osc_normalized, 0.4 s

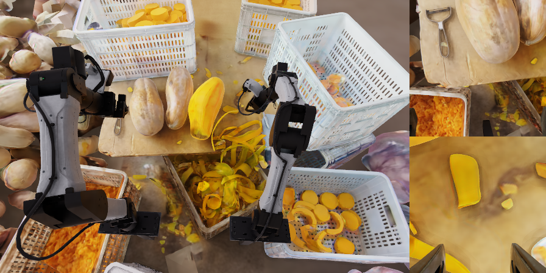R 500 -215 447, 26 43 -86, 87 -50 1, 53. L 276 274 672, 44 -2 -90, -1 -100 1, 98. Camera -126 -32 1214, 51 1 -86, 5 -100 1

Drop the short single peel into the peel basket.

[0.031, -0.009, -0.022, 0.015, -0.004, -0.008, -0.05, 0.000, 0.000, 0.000, 0.000, 0.000, 0.000, -1.00]
